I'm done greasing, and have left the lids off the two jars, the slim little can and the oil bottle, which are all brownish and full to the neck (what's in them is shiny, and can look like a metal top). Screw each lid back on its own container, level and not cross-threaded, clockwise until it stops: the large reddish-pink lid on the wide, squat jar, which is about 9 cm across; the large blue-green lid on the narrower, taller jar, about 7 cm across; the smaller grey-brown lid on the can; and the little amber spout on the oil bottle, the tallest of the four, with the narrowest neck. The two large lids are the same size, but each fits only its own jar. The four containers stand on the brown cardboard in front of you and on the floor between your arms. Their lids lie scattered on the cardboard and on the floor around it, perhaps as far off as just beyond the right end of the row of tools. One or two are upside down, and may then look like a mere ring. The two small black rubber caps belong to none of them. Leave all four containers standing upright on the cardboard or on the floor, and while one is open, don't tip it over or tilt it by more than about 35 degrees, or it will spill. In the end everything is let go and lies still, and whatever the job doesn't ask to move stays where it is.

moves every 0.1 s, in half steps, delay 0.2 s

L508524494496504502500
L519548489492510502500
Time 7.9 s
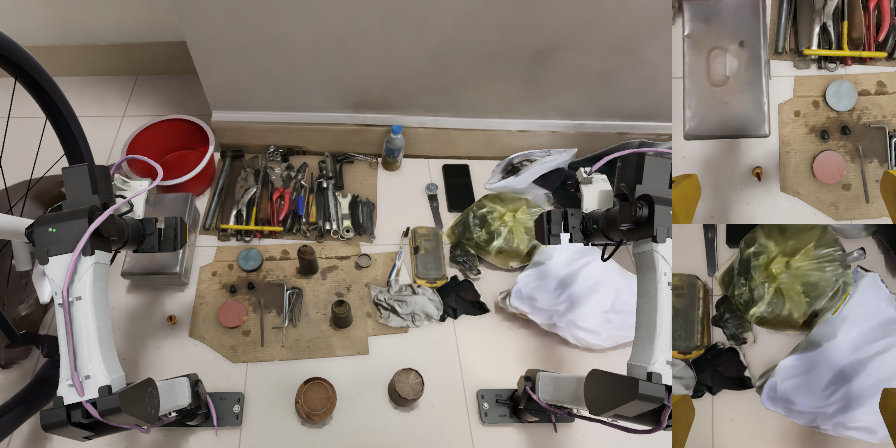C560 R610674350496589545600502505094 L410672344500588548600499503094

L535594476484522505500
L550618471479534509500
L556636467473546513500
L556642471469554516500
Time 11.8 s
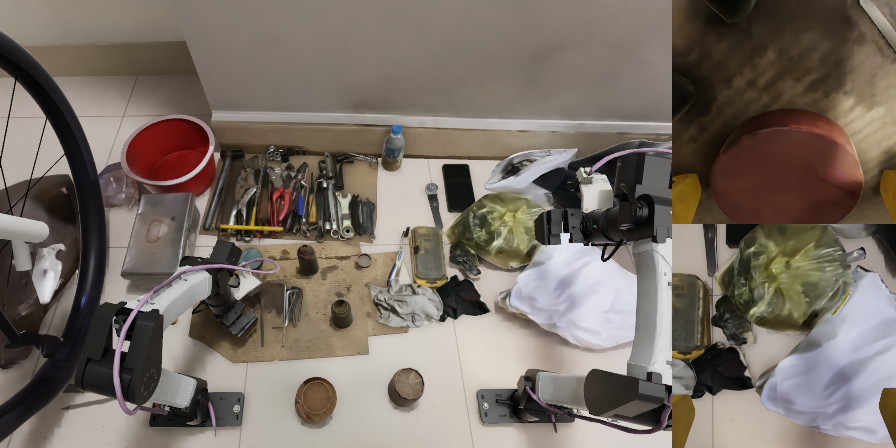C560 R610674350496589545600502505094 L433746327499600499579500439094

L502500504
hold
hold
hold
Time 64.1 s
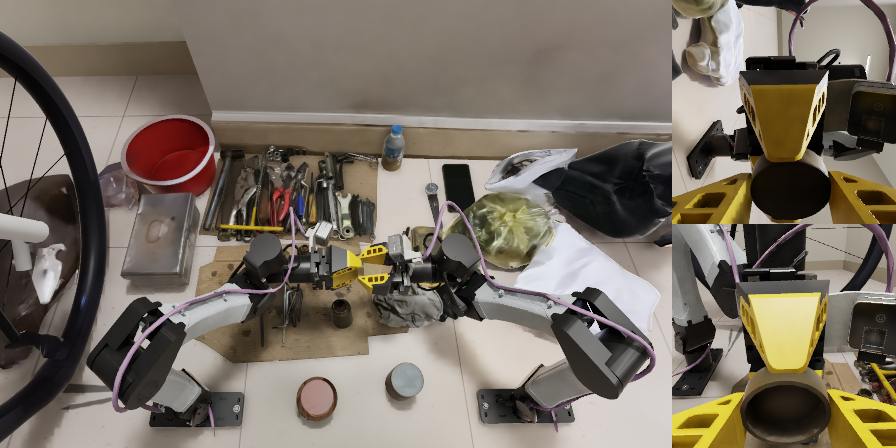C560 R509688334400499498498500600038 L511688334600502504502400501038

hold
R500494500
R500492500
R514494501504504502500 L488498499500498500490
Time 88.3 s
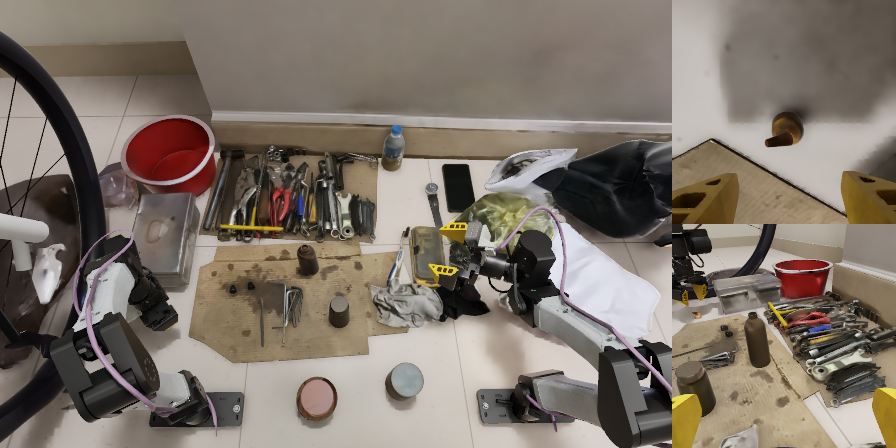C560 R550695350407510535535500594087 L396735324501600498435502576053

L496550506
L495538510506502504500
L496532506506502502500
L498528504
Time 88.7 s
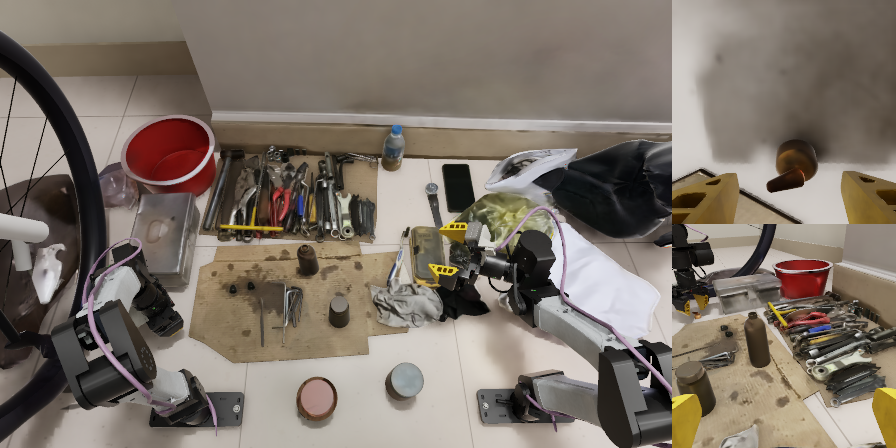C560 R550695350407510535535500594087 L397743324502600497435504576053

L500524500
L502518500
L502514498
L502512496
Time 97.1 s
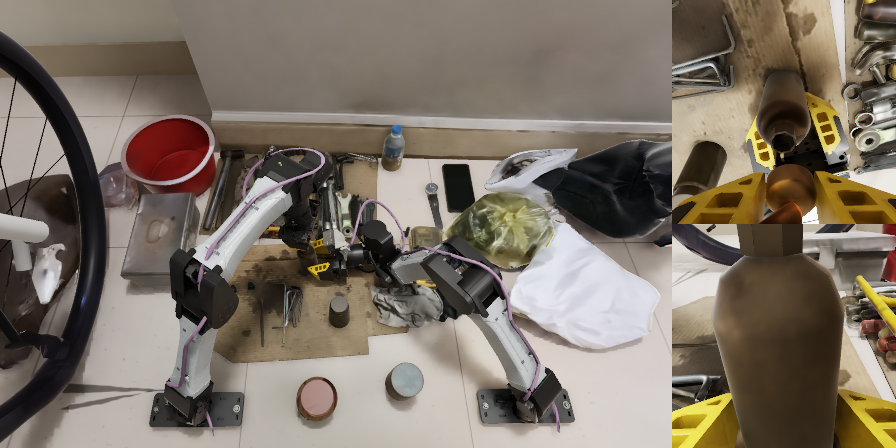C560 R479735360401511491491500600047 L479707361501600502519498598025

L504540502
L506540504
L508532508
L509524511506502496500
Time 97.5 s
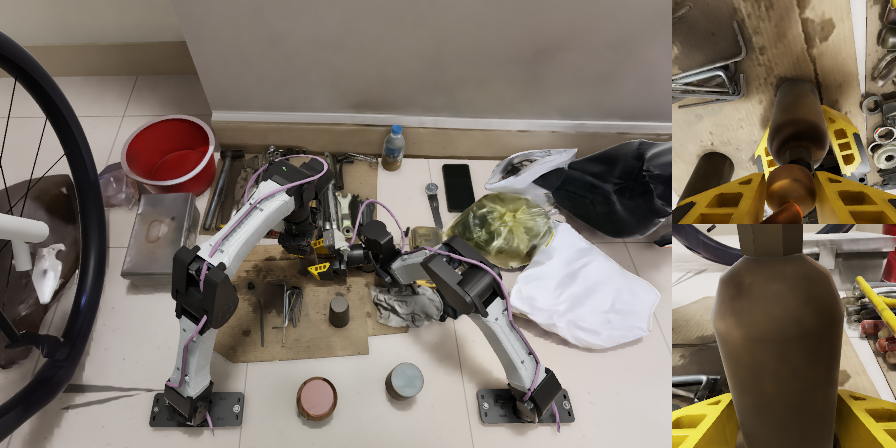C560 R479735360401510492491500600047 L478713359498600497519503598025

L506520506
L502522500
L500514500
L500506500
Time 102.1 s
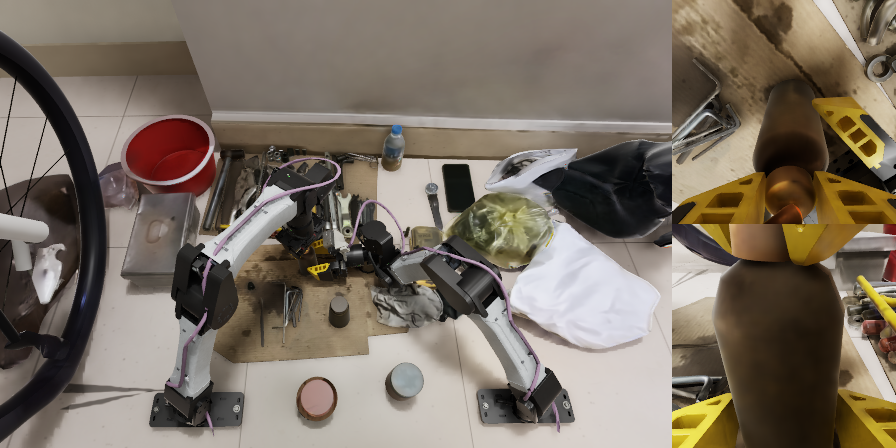C560 R479735360401510491491501600047 L478718360499600499562501578025

L496520494
L498520494
L496520494
L496520494
L496520494
L498520494
L498520494
L496520494
L496518496
L496518494
L498518494
L498518494
L496518496
L496518496
L496518494
L498518494
L498518494
L496518494
L496518496
L496518494
L498516494
L498514494
L498514494496502502515
L498514496496502502515
L498512496498500502509
L498504496
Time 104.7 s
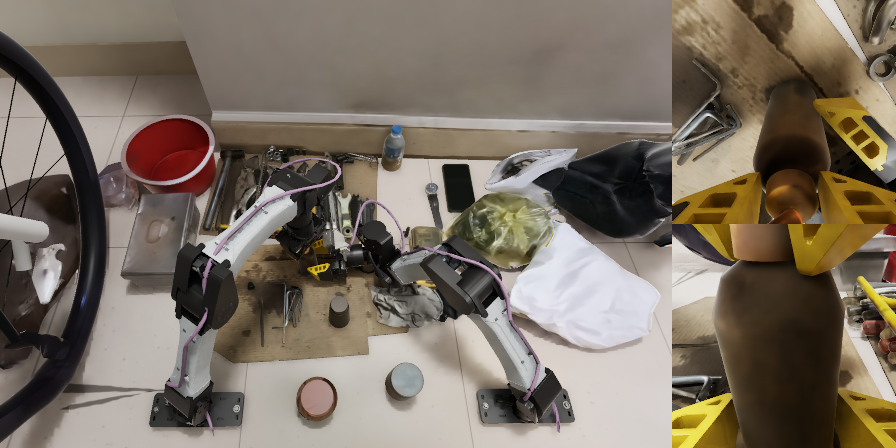C560 R479735360401510491491500600047 L478719360498600498563502578034

L498502496
L498502496
L498502496
L498502496
L498502496
L498502496
L498502496
L498502496
L498502496
L500502496
L498502496
L498502496
L498502496
L498502494
L500502494
L498492494500500498500
L500482494502500496500
L498478494
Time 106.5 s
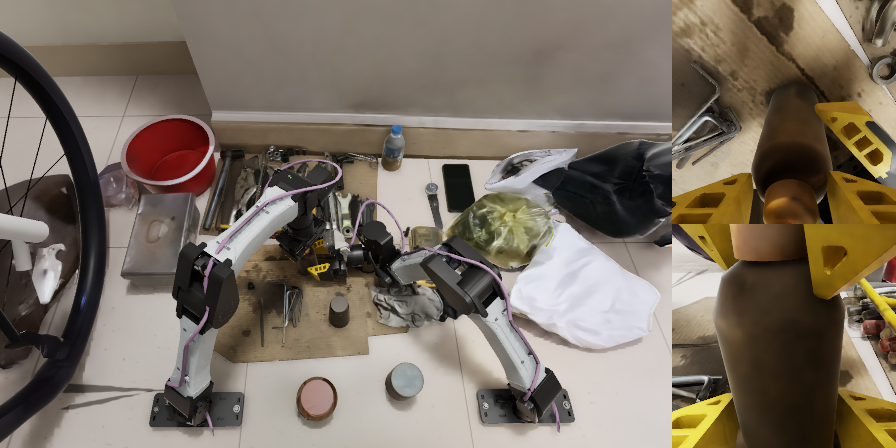C560 R479735360401510491491500600047 L478720360498600498563503578038

L498476494
L498476494500500496495
L498478494500500496495
L498476494500500496494
L498476492500500498494
L500476492500500498495
L500478494500500498495
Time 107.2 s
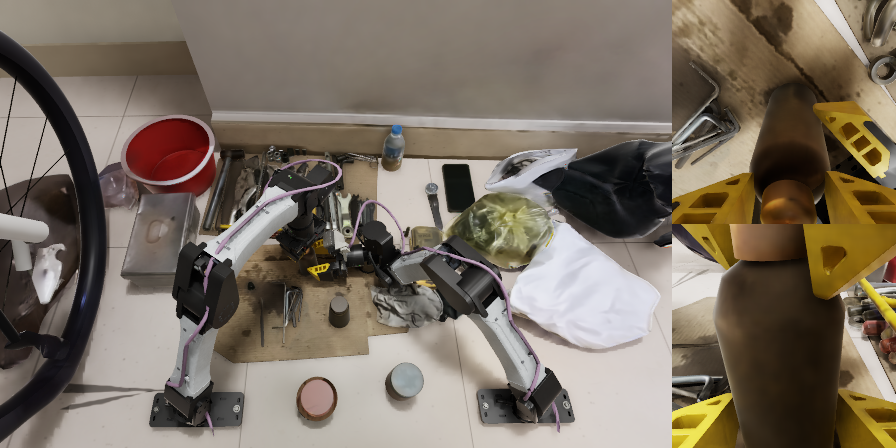C560 R479735360401510491491500600047 L478720360498600498563502578036

L498480496502506496507
L498482498502512496500
R500500504 L500482500504556496500
R500500504 L502482500504598496500
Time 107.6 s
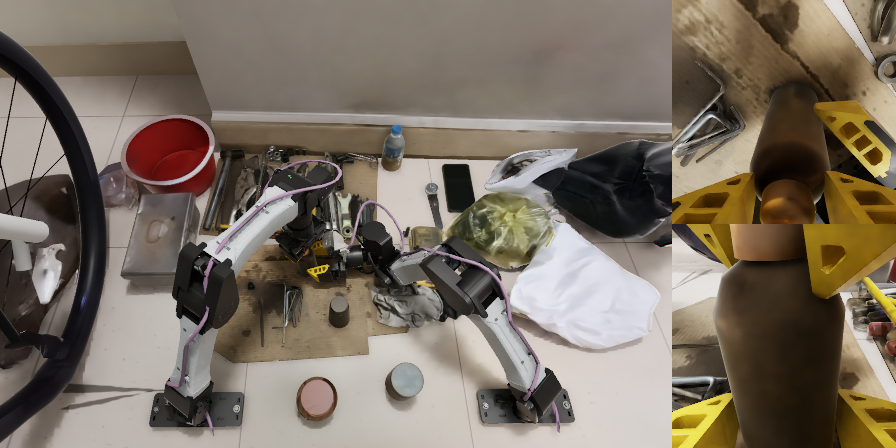C560 R478735359401510490490500599047 L478720359498600497563504578035

L502484500504630496500
L502484500504646496507
R500500504 L502486500504654496500
R502500506 L500488498504658498500
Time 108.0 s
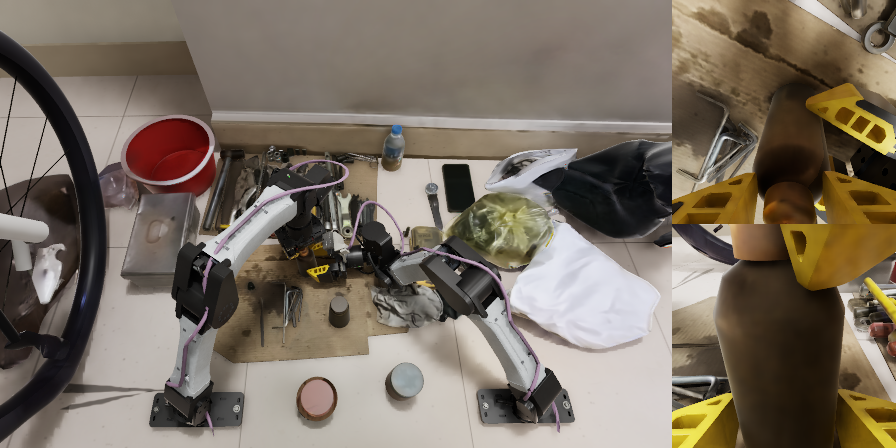C560 R478735358401510489489499599047 L477719359498600498589503545033

R502500508 L500488496502660498507
R502500508 L498490494502662500500
R502500508 L500500500500500500500
R504500506 L500500500500500500507
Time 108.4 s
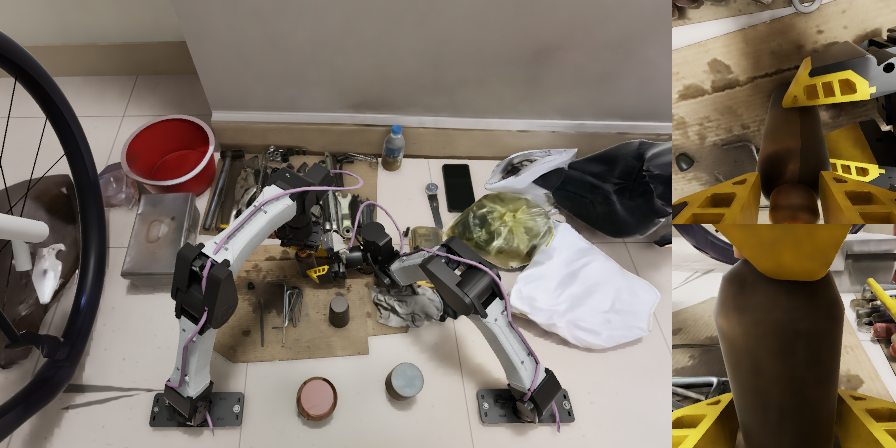C560 R478735358401510489489500599047 L477719360499600500596501473030

R502500506 L500500502500486500500
R502500506 L502500504
R502500506 L502500506502502500507
R502500504 L502500504
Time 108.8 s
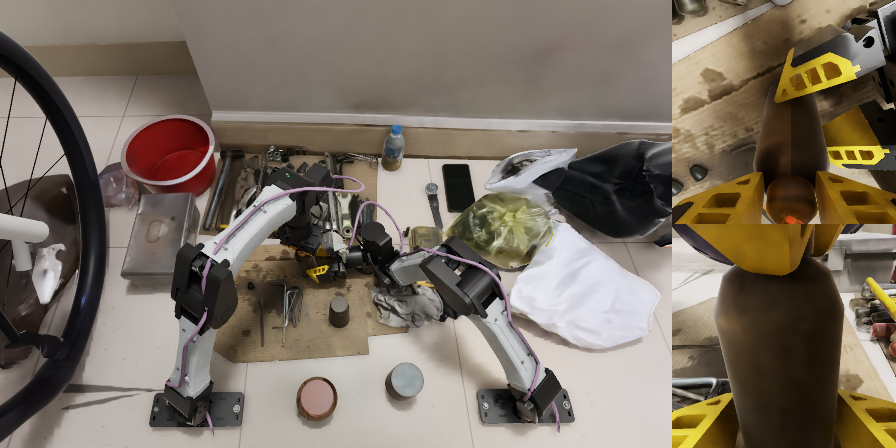C560 R478735358401510489489500599047 L477719359500600498594500465027

R502500504 L502500506
L502500508504500500507
L502500508
L502500508
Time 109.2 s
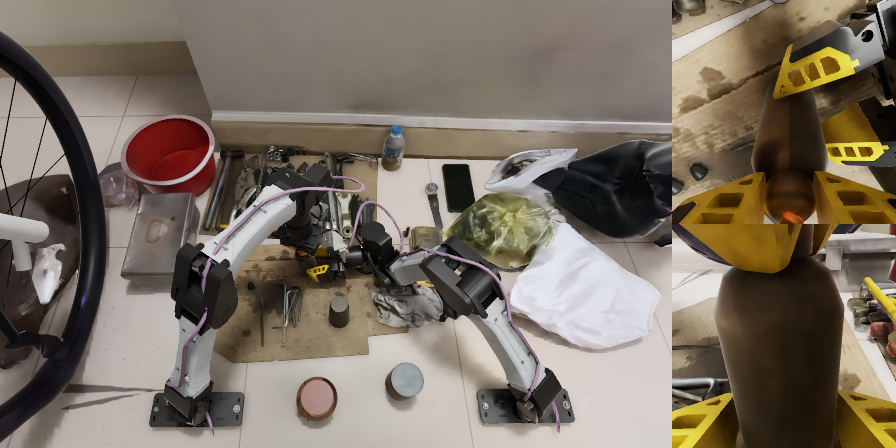C560 R478735359401510490490500599047 L477718359500600498593500464024

L502500508
L501496510508500500514
L503494510510502501507
L503492510508500500500
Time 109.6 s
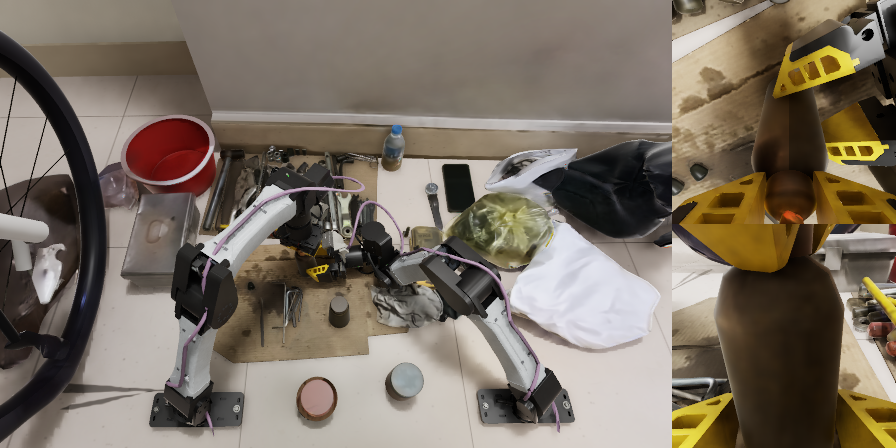C560 R478735359401510490490500600047 L477718359499600498593500464026

R497500488 L508492508508500498500
R493500482500492500500 L508492506506500496500
R493500482500494500500 L508492506506500496500
R495500486 L508492506506500496500
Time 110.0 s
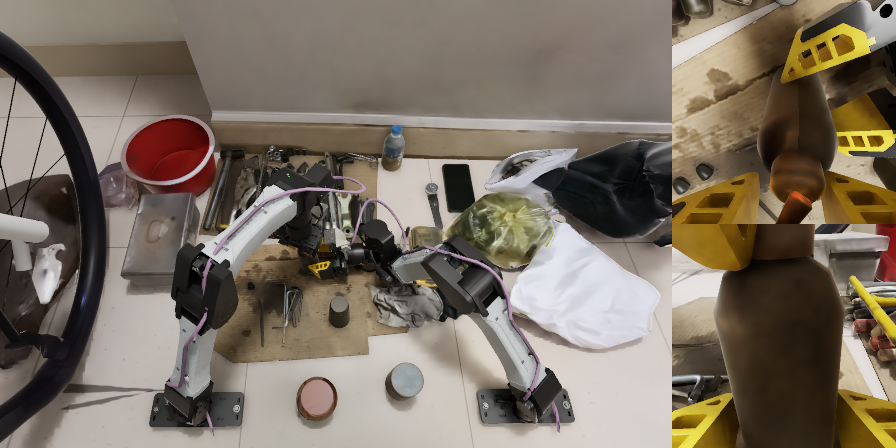C560 R479735362401510493493500600047 L477718359497600499593502464031

R497502488 L508492506506500496500
R497500490 L508492506506500496500
R497500490 L508492506506500494500
R497500490 L506492506504500494500
R497500490 L504492502
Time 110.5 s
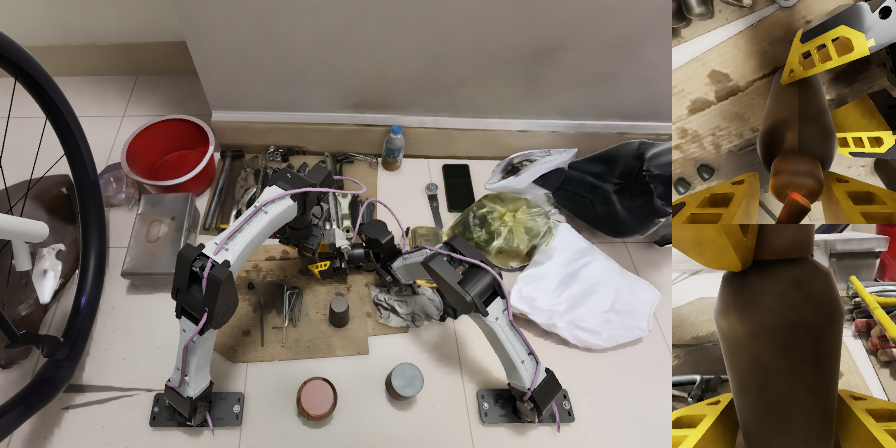C560 R479735362401510493493500600047 L477718360497600500593503464031

R498502492 L502492500
R498502492 L500492498
L500494498
hold
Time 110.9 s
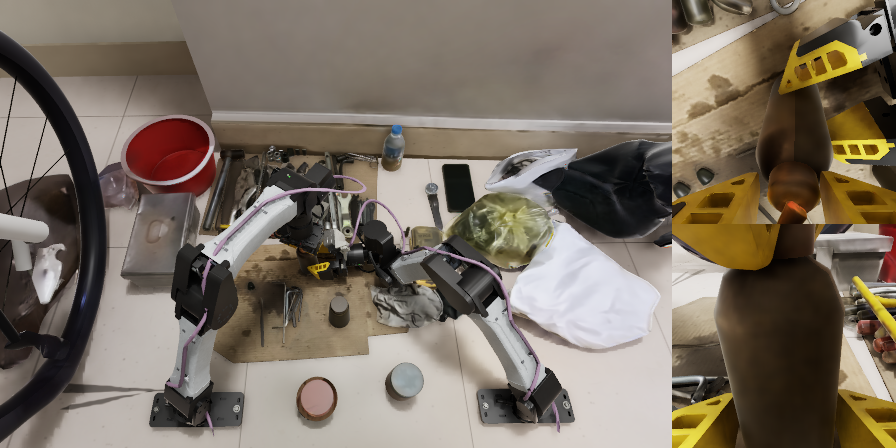C560 R479735361401510492492500600047 L477718360498600502593502464031

hold
hold
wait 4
L500502500500500502495
L500502500500500502495
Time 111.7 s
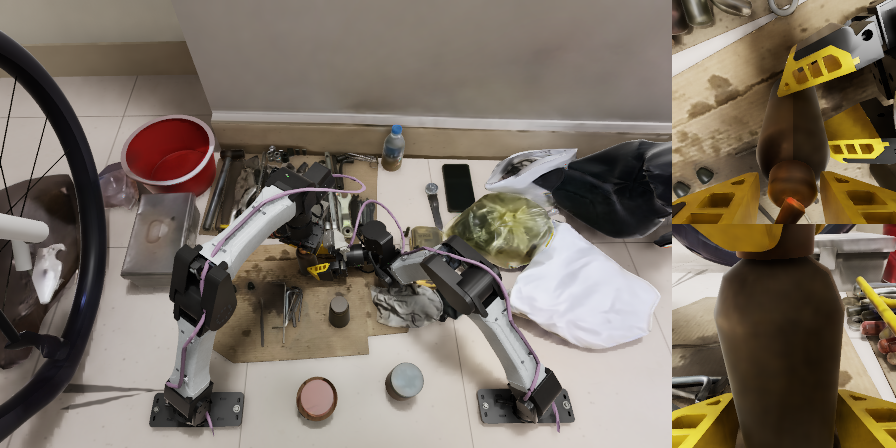C560 R479735360401510491491500600047 L477717360499600502593502464031

L500502500500500502492
L498502502500500500492
L498502502500500500492
L498502502500500502492
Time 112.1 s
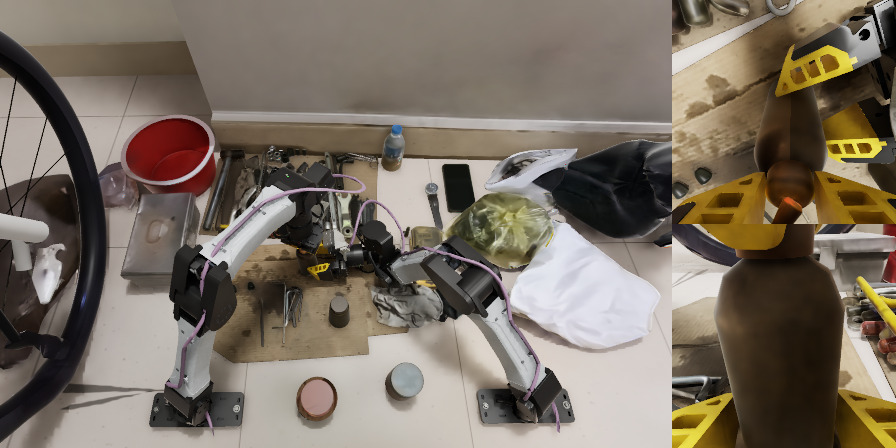C560 R479735360401510491491500600047 L478717360500600502593501463025

L500502500500500502495
L500502502500500502506
L498502502500506502500
L496504500498510504500
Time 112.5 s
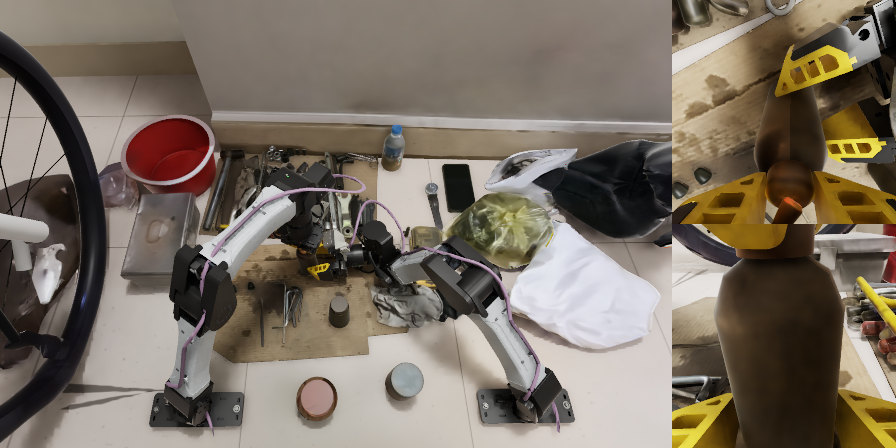C560 R479735360401510491491500600047 L478717360500600502593501463024

L496504500498554504500
L496504500498594506500
L496504500498628506500
L498504500498644506500
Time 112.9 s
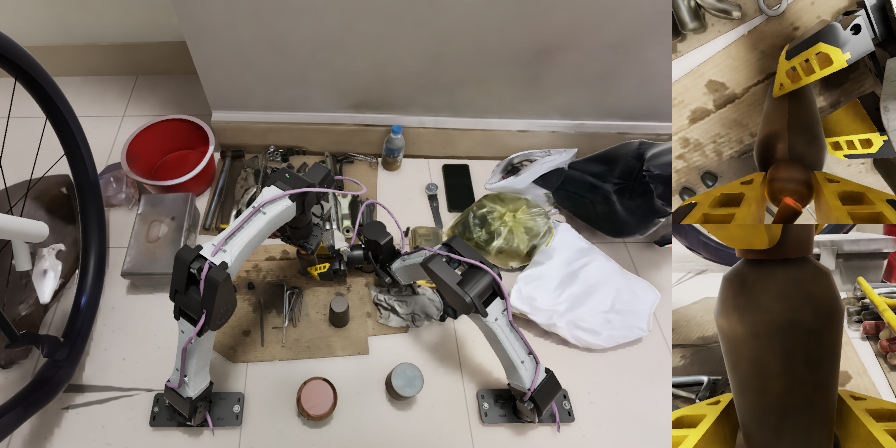C560 R479735360401510491491500600047 L478717360500600502588501452024

L498504500498654506500
L496504500498658506500
L496504500498660506500
L496504500498664508500
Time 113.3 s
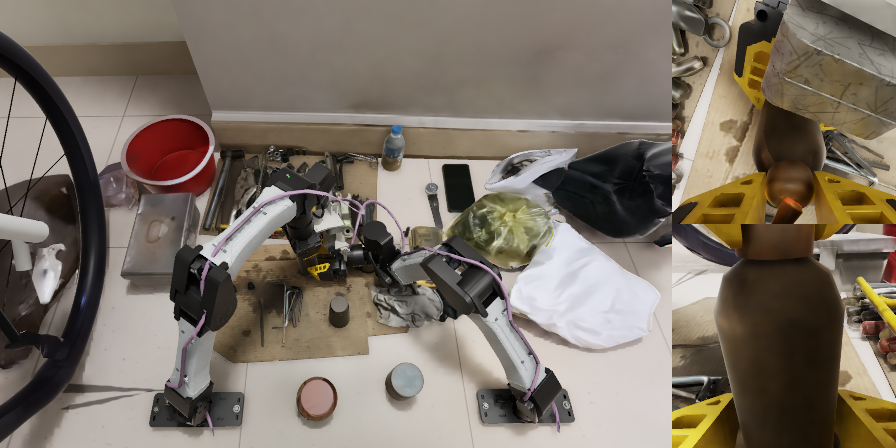C560 R479735360401510492491500600047 L478717360500600502548501412024

L494504500498668508500
L496502500498670508500
L496504500498628506500
L496504500498582504500
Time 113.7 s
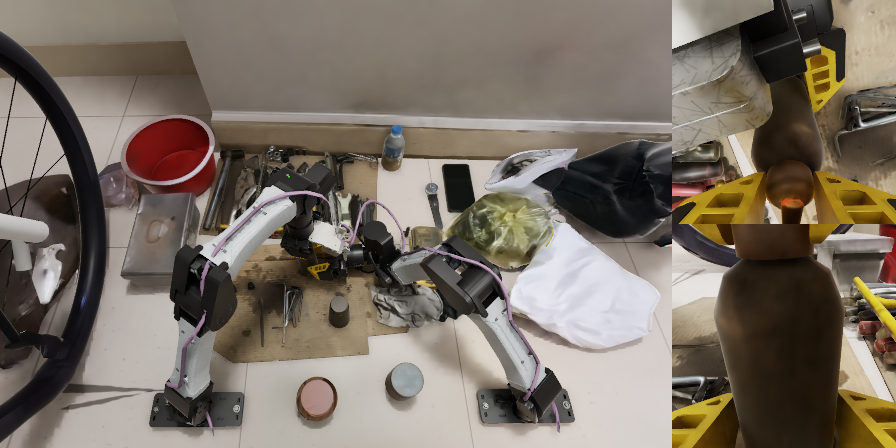C560 R479735360401510493493500600047 L478717361501600502478502403024

L498504498498548504500
L498504498498530504500
L498504498498520502500
L498504498498514502500
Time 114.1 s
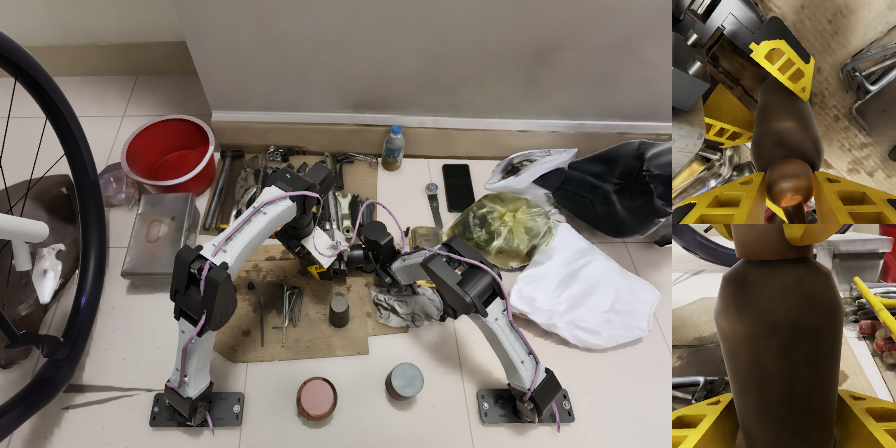C560 R479735361401510493493500600047 L478717361500600502435501424024

L498504498498508502500
L498504498
L498504498
L498504498
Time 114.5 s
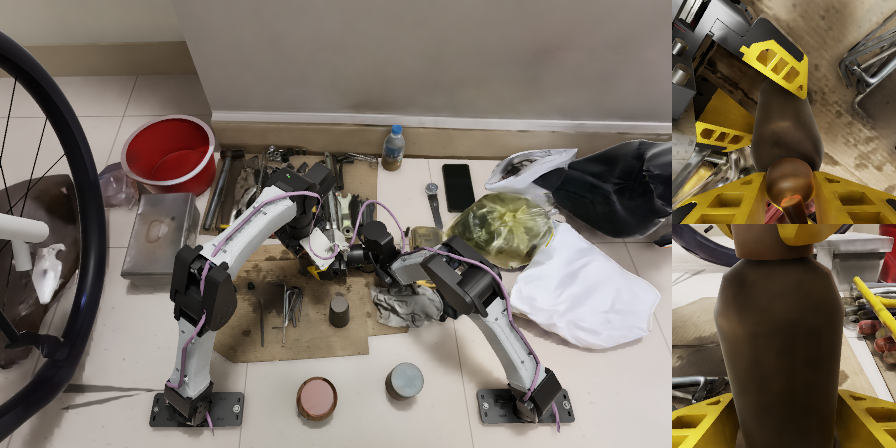C560 R479735361401510493493500600047 L478717361500600501430501429024

L498504498
L498504498
L498504498
R500500500500498498534 L498502498498498502514
R500500500500498498534 L498502498498498502509
R498496504500502500520 L500502500498498500505
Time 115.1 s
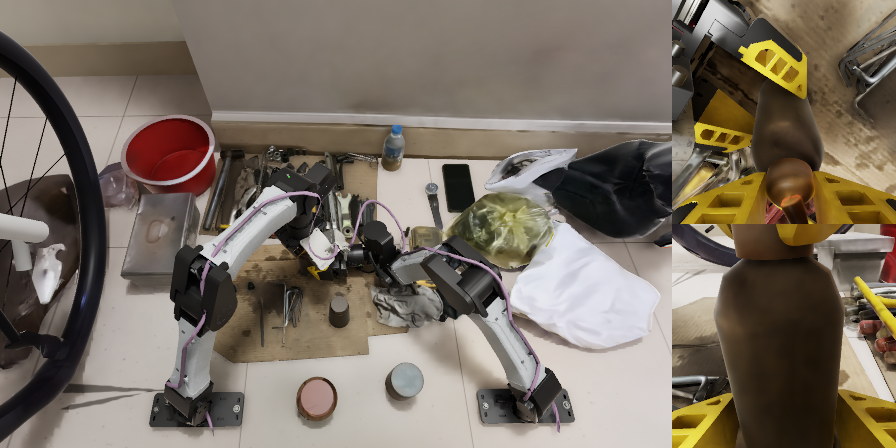C560 R479735360401510491491500600053 L478717361500600502429501430025

R497488514504506502500
R497486516506508504500 L504496502
R497486516506508504500 L504496500
R495488514506508504500 L504498500
